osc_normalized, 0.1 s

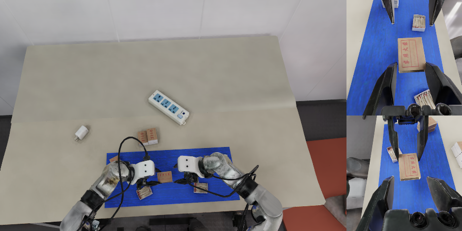R 285 0 102, -5 76 -65, 100 6 -1, 46. L 281 62 77, 5 -78 -62, -100 -7 1, 36. Camera 60 19 1020, 44 -1 -90, 0 -100 1

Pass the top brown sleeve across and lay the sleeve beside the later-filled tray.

[0.000, 0.000, 0.000, 0.000, 0.000, 0.000, -0.16, 0.000, 0.000, 0.000, 0.000, 0.000, 0.000, 0.14]
